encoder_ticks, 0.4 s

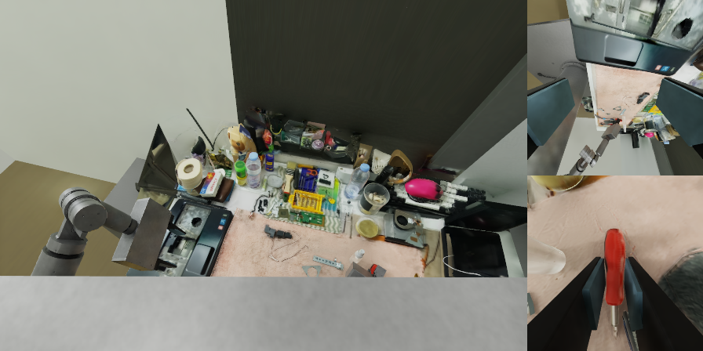R joints 81 -96 51 65 -50 -62 -80, 256 -352 20, 45 -34 -83, -60 -80 0, 18. L joints -88 -92 117 -121 -21 109 -120, 291 242 192, -3 -41 -91, 100 -9 1, 82. Torso joints 13. Base. Camera 72 1 875, 56 0 -83, 0 -100 1
2972,960,2628,2782,1476,1343,1135,18,1045,1005,3379,675,1808,3288,678,82,13,0,0,2048

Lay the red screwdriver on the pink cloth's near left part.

2965,969,2615,2840,1496,1305,1105,14,1045,1005,3379,675,1808,3288,678,82,13,0,0,2048
